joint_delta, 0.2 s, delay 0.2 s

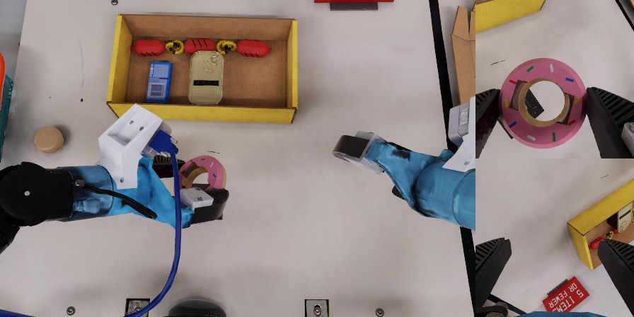R joints 0 62 -50 23 59 19, 252 -201 313, 40 33 -85, 34 81 48, 95. L joints -28 79 -46 -50 38 37, 247 32 265, 23 -65 -73, -56 -70 44, 80. Camera 122 -29 834, 27 1 -96, 0 -100 -1

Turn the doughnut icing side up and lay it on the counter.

R536483557307374348501 L450597455633485682460
